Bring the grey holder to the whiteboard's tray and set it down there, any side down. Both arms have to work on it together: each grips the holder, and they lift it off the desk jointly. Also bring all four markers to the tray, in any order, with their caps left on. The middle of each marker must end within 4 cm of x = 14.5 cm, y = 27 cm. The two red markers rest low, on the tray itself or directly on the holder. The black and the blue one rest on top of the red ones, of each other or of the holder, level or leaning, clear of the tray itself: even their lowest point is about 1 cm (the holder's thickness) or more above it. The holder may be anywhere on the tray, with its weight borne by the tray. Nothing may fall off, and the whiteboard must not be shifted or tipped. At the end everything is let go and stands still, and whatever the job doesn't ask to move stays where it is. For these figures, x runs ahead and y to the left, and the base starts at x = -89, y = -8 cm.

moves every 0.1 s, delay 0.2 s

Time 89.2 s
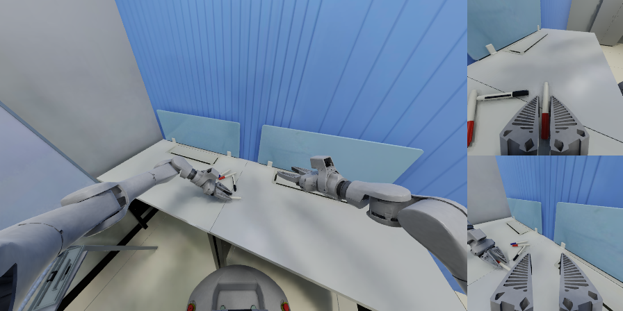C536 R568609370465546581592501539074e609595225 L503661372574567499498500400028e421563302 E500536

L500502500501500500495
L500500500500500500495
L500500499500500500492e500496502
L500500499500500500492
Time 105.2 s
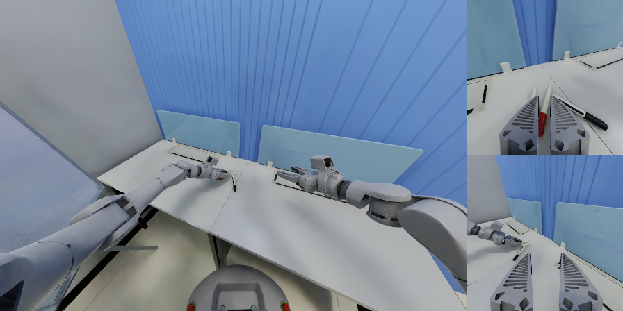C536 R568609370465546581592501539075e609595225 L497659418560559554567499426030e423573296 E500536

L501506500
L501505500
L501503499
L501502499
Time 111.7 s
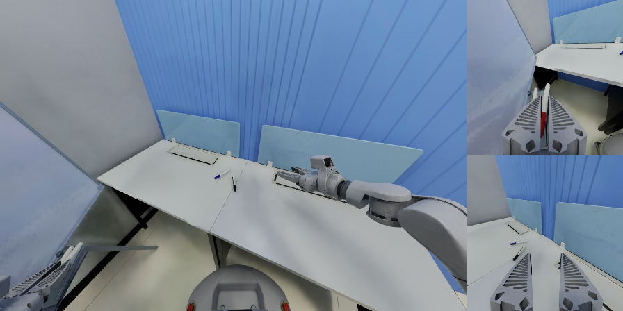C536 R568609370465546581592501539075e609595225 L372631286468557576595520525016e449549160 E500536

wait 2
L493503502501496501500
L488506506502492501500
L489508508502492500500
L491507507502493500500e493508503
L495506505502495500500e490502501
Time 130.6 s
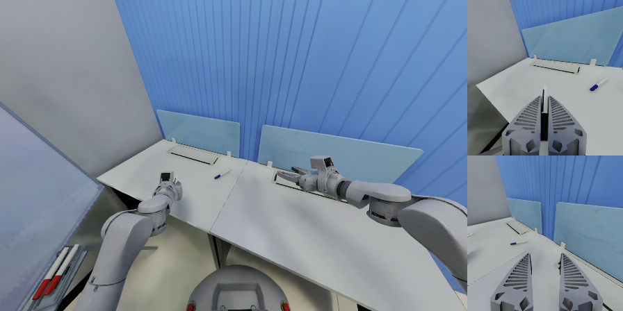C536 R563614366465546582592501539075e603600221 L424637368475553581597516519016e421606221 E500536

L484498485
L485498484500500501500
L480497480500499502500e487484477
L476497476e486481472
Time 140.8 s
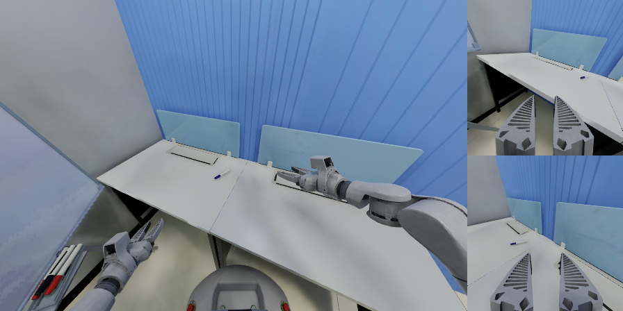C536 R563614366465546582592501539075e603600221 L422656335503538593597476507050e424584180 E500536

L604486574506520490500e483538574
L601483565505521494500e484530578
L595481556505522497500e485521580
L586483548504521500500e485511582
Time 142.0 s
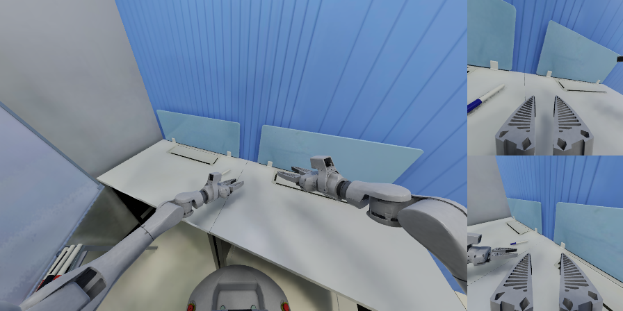C536 R563614366465546582592501539075e603600221 L509653388568537564573476436050e408593264 E500536

L461502538500502514500e491464537
L455499536500501513500e492465531
L453496534500499512500e492467525
L454494531500498511500e493470520
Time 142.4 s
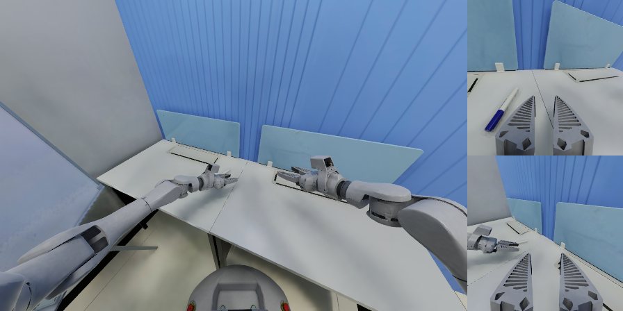C536 R568609370465546581592501539075e609595225 L501651404562550560573489433050e410575282 E500536

L457494527501498509500e494475515
L463494521501498507500e495480511
L473494515500498505500e497485507
L484494510500499503500e498491505
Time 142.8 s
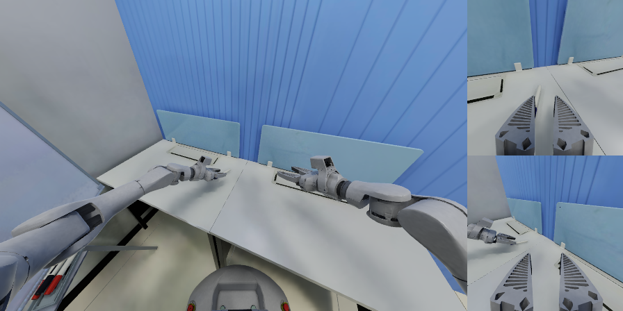C536 R568609370465546581592501539075e609595225 L485651414554558561576498435050e408566289 E500536

L492499504e499496502
L497502500
L498503499
L498503499
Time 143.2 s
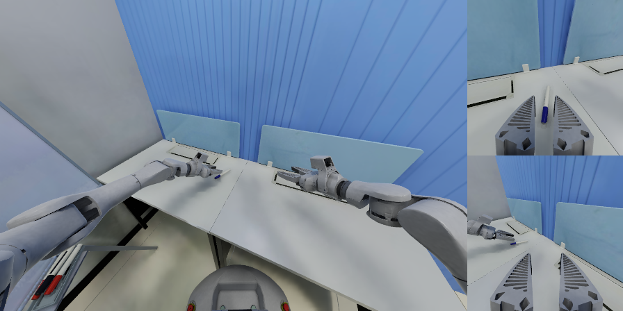C536 R568609370465546581592501539075e609595225 L481648416553558562576500435050e407563290 E500536

L498503499
L498503499
L499502499
hold
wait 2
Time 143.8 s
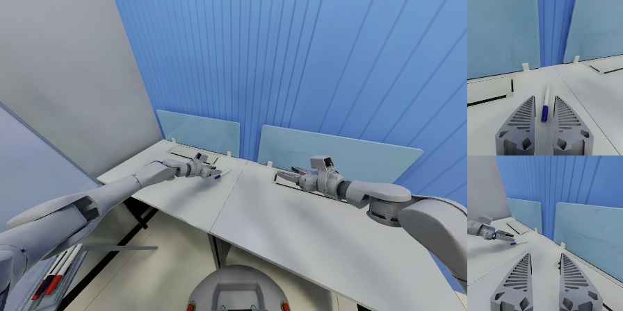C536 R568609370465546581592501539075e609595225 L481649416552559562576500435050e408563291 E500536

hold
L508506507500500500495
L515512514500501500495
L514507511501501500493
L513504511501501500492
L511508510501501500492
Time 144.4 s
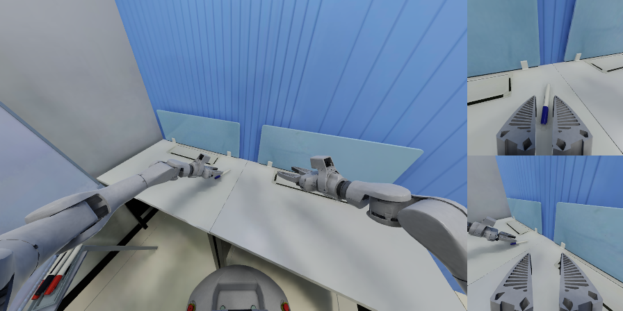C536 R568609370465546581592501539075e609595225 L484653419552560561576500435042e412564294 E500536

L512507510501501499494
L508507506
L504507503
L503507502
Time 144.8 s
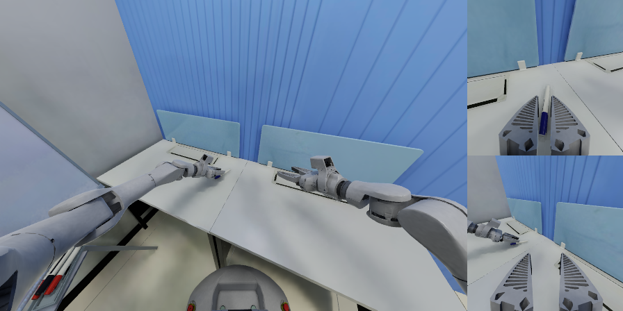C536 R568609370465546581592501539075e609595225 L487657422553559561576500434031e417566297 E500536

L502506501
L502503501
L502503501
L502505500
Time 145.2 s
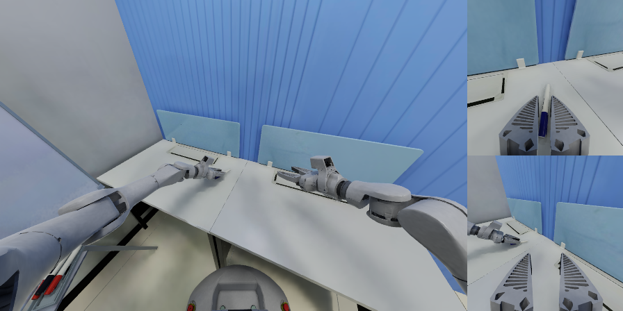C536 R568609370465546581592501539075e609595225 L487660422553559561576500434031e420567299 E500536

L502504500
L502502500
L502502500
L501501500500500500495
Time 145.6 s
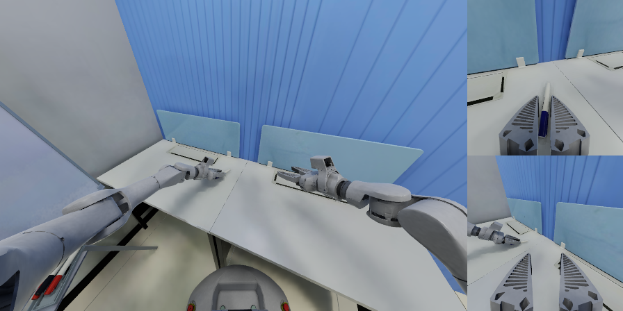C536 R568609370465546581592501539075e609595225 L488661423553559561576500435031e421567299 E500536

L501500500500500500495
L501499500500500500492
L501500500500500500492
L502499500500500500492
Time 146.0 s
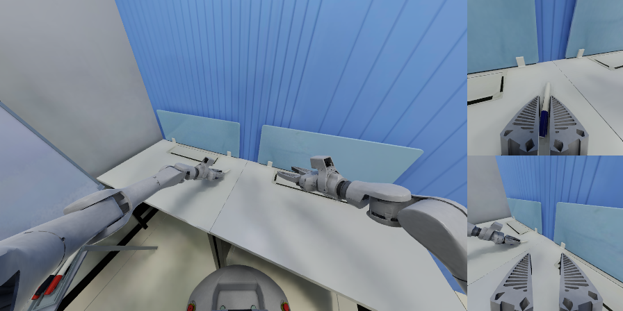C536 R568609370465546581592501539075e609595225 L488662423553559561576500435022e421567299 E500536

L501499500500500500492
L501499500500500500495
L500500500500500500493
L500500500500500500506
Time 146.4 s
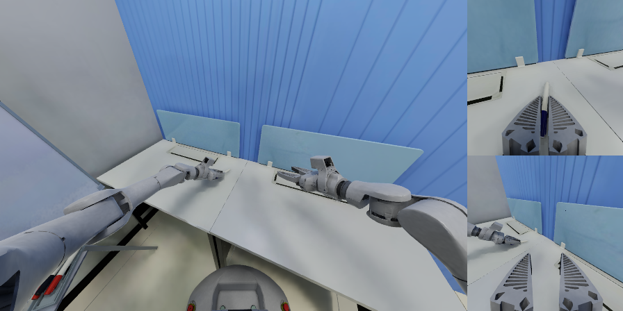C536 R568609370465546581592501539075e609595225 L488662422553559561576500434017e421567299 E500536

hold
hold
hold
hold
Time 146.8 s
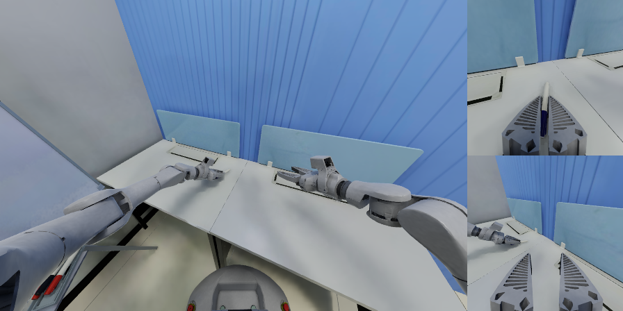C536 R568609370465546581592501539075e609595225 L488662422553559561576500434017e420567299 E500536

hold
L500490500
L500480500
L500466501
L499458501
L499472501
L499490501
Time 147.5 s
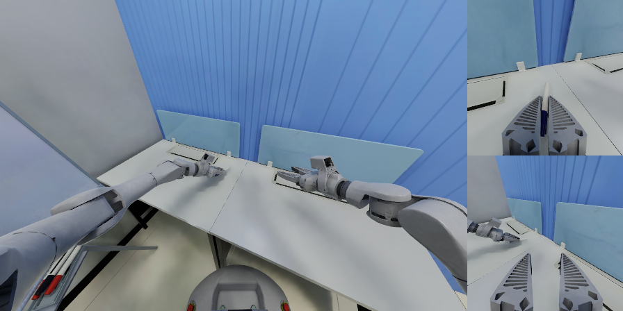C536 R568609370465546581592501539075e609595225 L488651422553560561575500434017e416564298 E500536

hold
L501498500
hold
L501498500
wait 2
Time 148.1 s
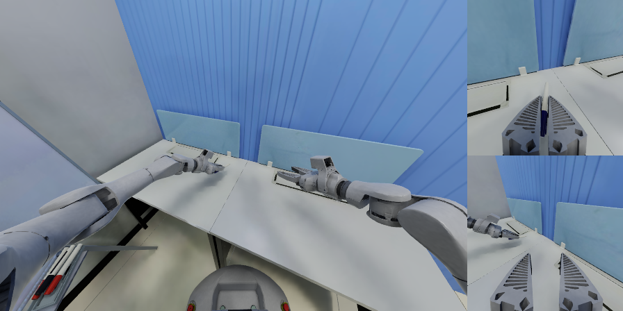C536 R568609370465546581592501539075e609595225 L488649422553560561575500434017e414563297 E500536

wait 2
L503500499e500502499
L511500495500501498500e501506497
L522503488500502496500e502512494
L532505481500503494500e503518490
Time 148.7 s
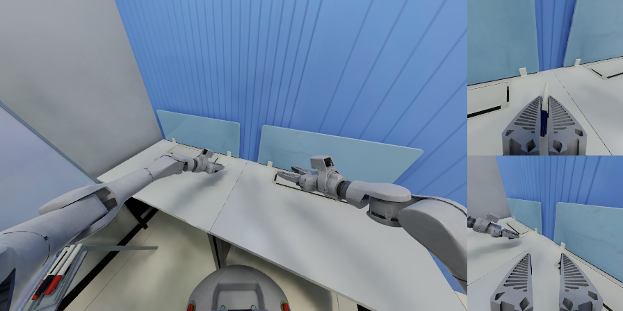C536 R568609370465546581592501539075e609595225 L489647423553559561576499435017e414564296 E500536

L540504476500503492500e504523486
L545502472500503490500e505528482
L546500468500502488500e506532477
L544498466500501487500e507535471
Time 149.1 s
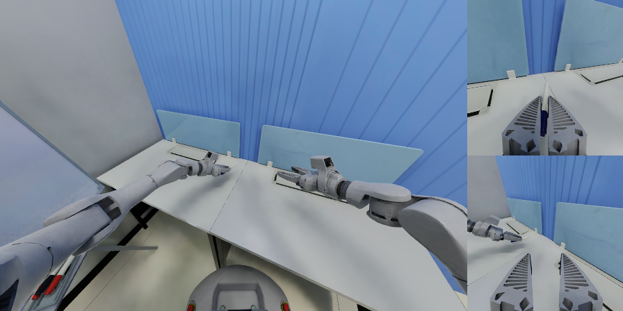C536 R568609370465546581592501539075e609595225 L503646416561552560573491433017e416572291 E500536

L538495465500499486500e507537465
L529493465500497485500e508538458
L516492467500495485500e508538451
L502493469500492486500e509536444
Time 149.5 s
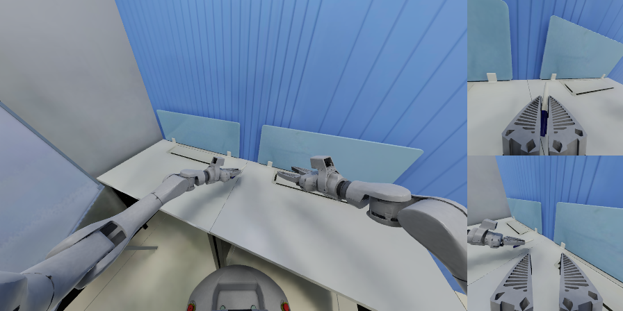C536 R568609370465546581592501539075e609595225 L517640405569537562572477434017e418585278 E500536

L485496469500489487500e509532437
L466501470499486489500e510527430
L448507469498484492500e511521425
L432513465498482494500e512514421
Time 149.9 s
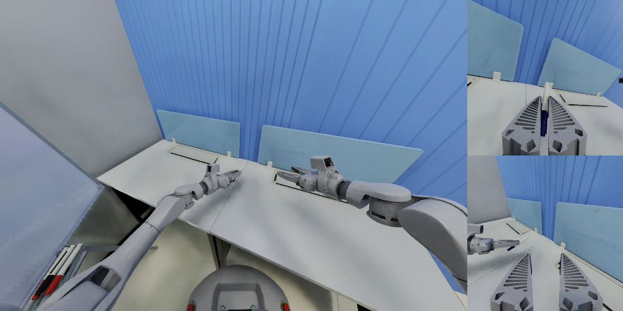C536 R568609370465546581592501539075e609595225 L509635396563524574576465446017e422597254 E500536

L418521459497480497500e512505417
L406526450496479501500e513496415
L396527440495479505500e514487415
L391527429493479509500e515477417
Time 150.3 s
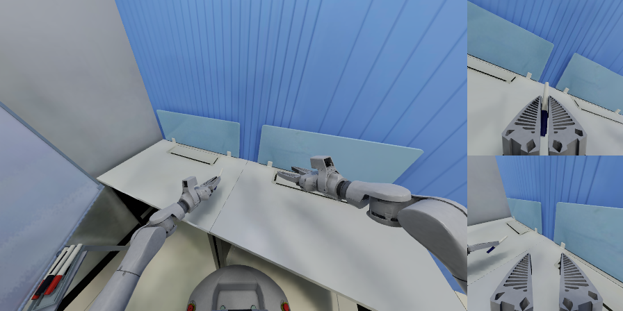C536 R563614366465546582592501539075e603600221 L468644379541523588587460470017e420604220 E500536

L391524420492480512500e516468420
L393518412491482514500e516461426
L398510407490484516500e517454432
L406501406489486518500e517449439
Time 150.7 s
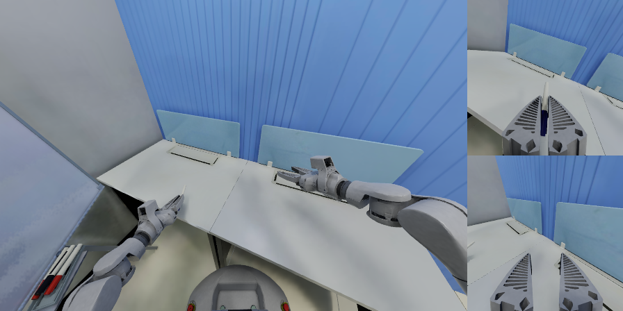C536 R563614366465546582592501539075e603600221 L421651349509536593597474500017e426593190 E500536

L415492408489489519500e517446447
L425484413489491519500e516445456
L437479420488494518500e516446464
L448476430488495517500e515449471
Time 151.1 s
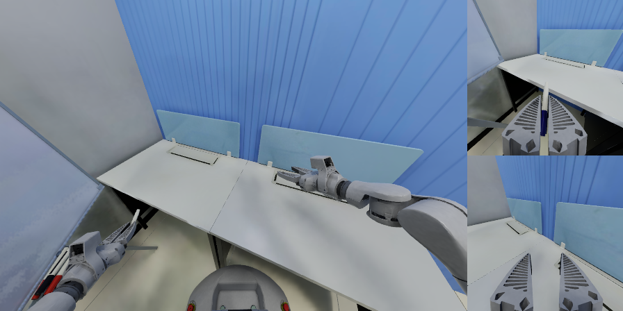C536 R563614366465546582592501539075e603600221 L387648318485546587598498518017e432576170 E500536

L459476441489497515500e514454478
L467477451491498513500e512460483
L476479462492499511500e510467488
L484484473494500508500e507475492
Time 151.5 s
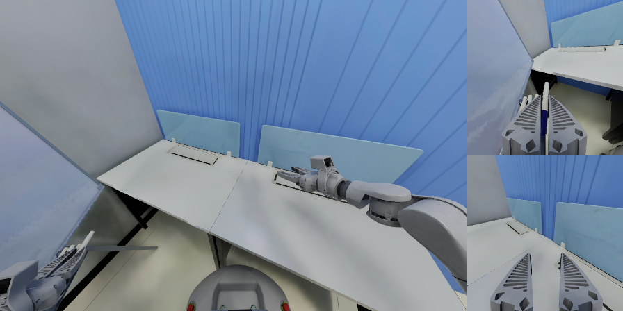C536 R563614366465546582592501539075e603600221 L364637289466553577594526523017e437556158 E500536

L491491484496500505500e504485496
L497497493e502494498
L499499498
L499500498
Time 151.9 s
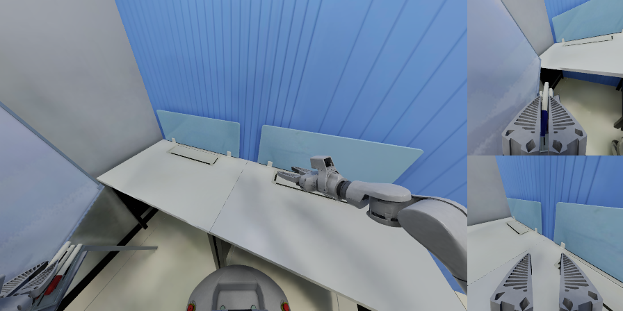C536 R563614366465546582592501539075e603600221 L360632282462555574592534522017e439549156 E500536

L499500498
L499500498
hold
hold
hold
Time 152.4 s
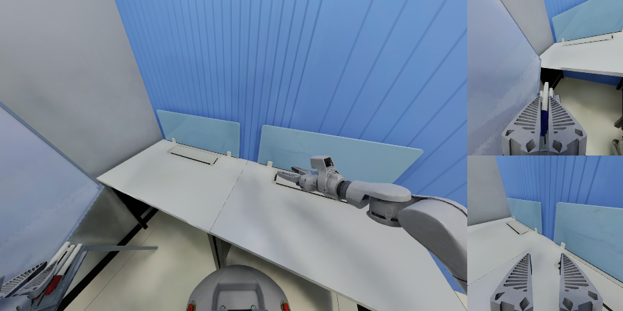C536 R563614366465546582592501539075e603600221 L360632282462555574591534522017e440549156 E500536

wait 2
L494501502501498500500
L488502505502496500500
L491503503501496500500
L493505502501497499500
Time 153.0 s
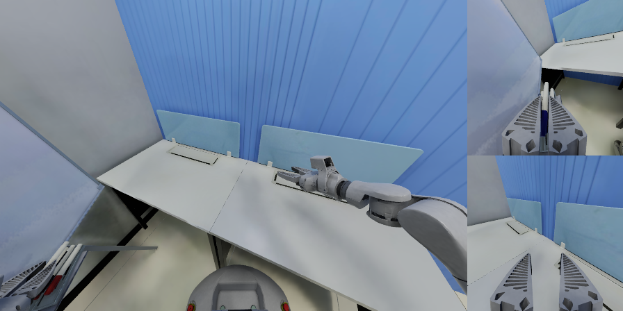C536 R563614366465546582592501539075e603600221 L358632283459554574590535524017e439550156 E500536

L493507502501497499500e492504502
L494507502501497499500e491502502
L498507501
L499508500
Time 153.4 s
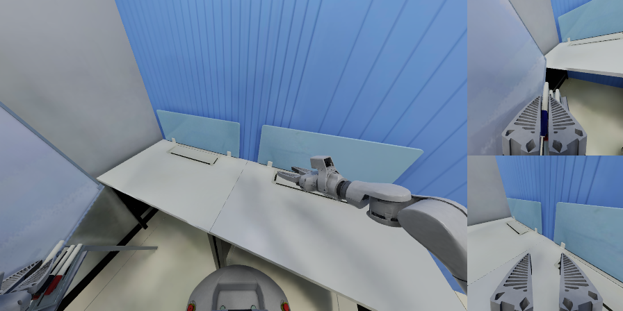C536 R563614366465546582592501539075e603600221 L354633284456553573589535528017e438552157 E500536

L499509500
L500506501
L500506500
L500506500
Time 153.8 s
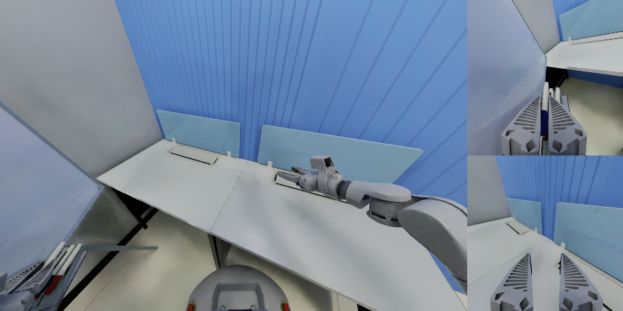C536 R563614366465546582592501539075e603600221 L354635283456553573589534529017e436553157 E500536

L499505500
L499503500
L500502500500500500514
L500502501500500500505e496498500
